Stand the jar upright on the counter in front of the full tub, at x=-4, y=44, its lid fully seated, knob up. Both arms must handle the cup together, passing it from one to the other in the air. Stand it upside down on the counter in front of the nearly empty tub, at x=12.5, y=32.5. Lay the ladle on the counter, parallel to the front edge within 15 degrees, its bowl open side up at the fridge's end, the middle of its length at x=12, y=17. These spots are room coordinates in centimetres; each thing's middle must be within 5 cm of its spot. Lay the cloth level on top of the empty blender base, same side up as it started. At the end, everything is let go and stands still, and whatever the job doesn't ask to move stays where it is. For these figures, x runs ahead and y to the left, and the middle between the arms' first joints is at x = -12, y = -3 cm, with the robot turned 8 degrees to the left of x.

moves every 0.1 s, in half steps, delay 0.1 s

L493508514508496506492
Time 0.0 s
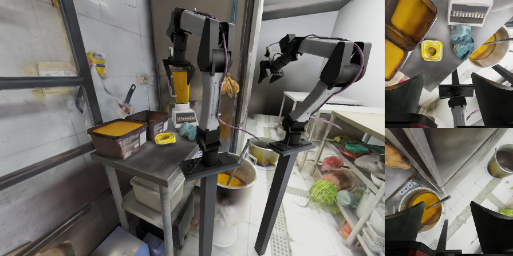C521 R613511479472556578594500533087 L484512430485589543595501532087

L486516532519492511492
L481522545530488516484
L485520548539484517488
L483520551544480517481
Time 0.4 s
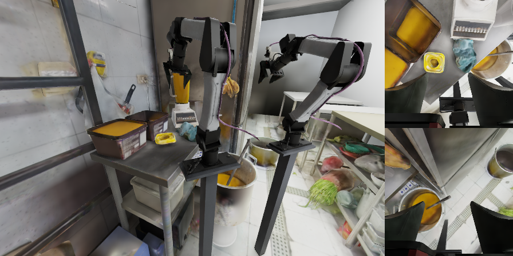C521 R613511479472556578594500533087 L480516438477581554594504534071

L481526553546478514487
L479532553547476512481
L480536551547478510487
L481532553546480507483
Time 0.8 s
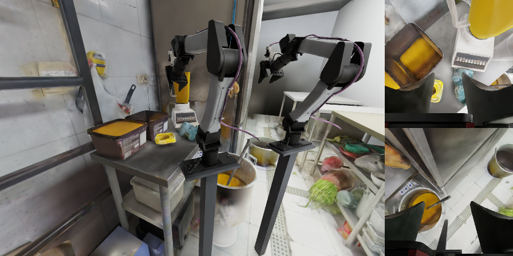C521 R613511479472556578594500533087 L475521450463558572590503543047

L481530553544480503489
L484524552536484500489
L487522552527488499494
L491520549515492496500
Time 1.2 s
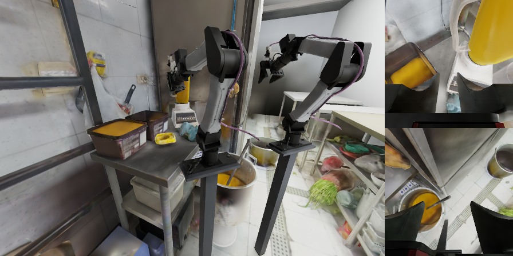C521 R613511479472556578594500533087 L471525461454535582586497550030

L495520543506494494500
L499508526503496495500
L500492514506496499500
L499480509507498500500
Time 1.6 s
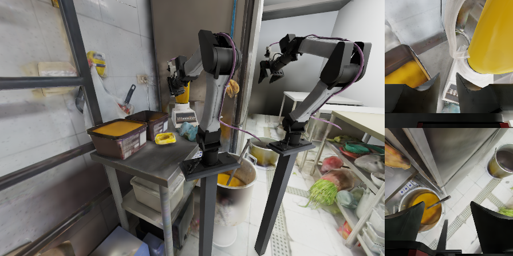C521 R613511479472556578594500533087 L470530467453535581585494552029

L500478507507498500500
L502478508507498500500
L502478508507498500500
L500478507507500500500
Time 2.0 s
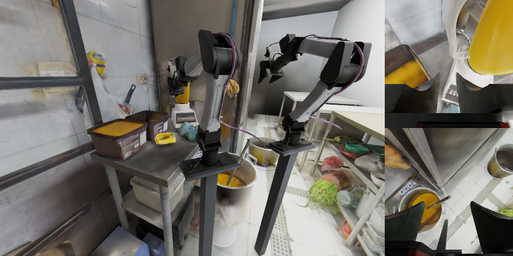C521 R613511479472556578594500533087 L470530467452535581585494553029

L498480506
L499484504
L501490503
L499494502
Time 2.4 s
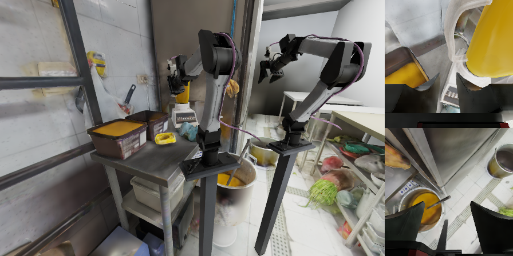C521 R613511479472556578594500533087 L470528468452533581585493553029

L500496500
hold
hold
hold
